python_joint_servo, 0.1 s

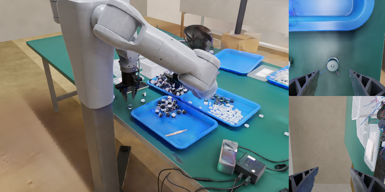R joints -39 -43 -2 -73 119 43 52, 384 -22 160, 1 100 -2, 0 -2 -100, 39. L joints -3 -79 39 -125 -114 47 37, 168 3 58, 0 -1 -100, -100 -1 0, 39. Camera -391 -798 651, 55 66 -51, 77 -63 0
right.servo_j([-0.676, -0.755, -0.029, -1.272, 2.074, 0.748, 0.907])
right.gripper.move(0.039)
left.servo_j([-0.055, -1.384, 0.680, -2.174, -1.993, 0.815, 0.647])
left.gripper.move(0.039)

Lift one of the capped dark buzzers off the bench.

right.servo_j([-0.677, -0.771, -0.033, -1.258, 2.080, 0.749, 0.919])
right.gripper.move(0.038)
left.servo_j([-0.106, -1.438, 0.730, -2.163, -1.991, 0.757, 0.588])
left.gripper.move(0.038)
